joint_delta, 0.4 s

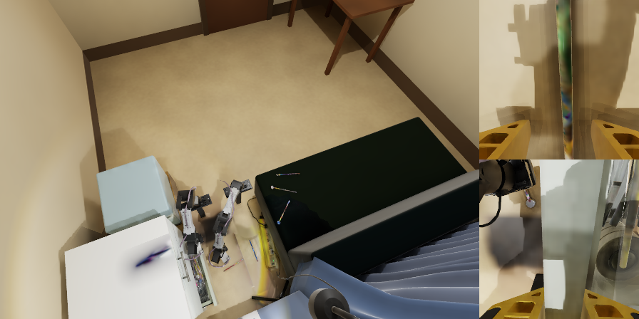R joints -18 100 51 -42 -1 -18, 257 -237 183, -1 3 -100, 1 -100 -3, 20. L joints -40 176 109 -25 1 -55, 333 -113 -111, -2 1 -100, 26 -96 -1, 42. Camera 609 -64 1914, -43 17 -89, 36 93 0

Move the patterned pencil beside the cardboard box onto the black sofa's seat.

R483508510500513486480 L499524525505500489501
